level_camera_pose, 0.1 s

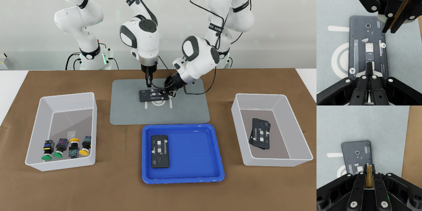R -31 792 701, 0 100 1, -2 -1 100, 11. L 37 827 678, -62 79 4, -7 -11 99, 0. Camera 853, 2 81 58, 100 -2 0
R492698425500600501498499600011 L509707420438579504493489599000

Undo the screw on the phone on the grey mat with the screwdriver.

R492699425500600501498499600000 L509707420439579505494489599000
